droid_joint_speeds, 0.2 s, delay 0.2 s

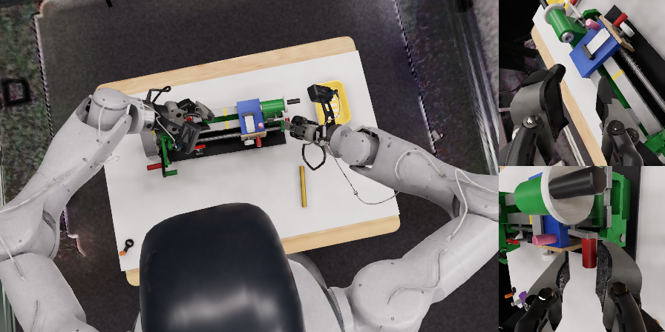R joints -23 -24 -14 -95 35 -3 4, 424 -215 111, 52 56 -64, -4 -74 -68, 23. L joints 18 -63 -3 -63 106 -30 46, 453 -7 213, -9 -84 -53, -63 46 -62, 24. Camera 155 -49 1361, 14 -3 -99, -20 -98 0

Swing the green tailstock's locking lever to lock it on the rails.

[-0.01, 0.02, -0.01, 0.01, 0.00, 0.05, -0.01, 0.82, 0.00, 0.00, 0.00, 0.00, 0.00, 0.00, 0.00, 0.80]
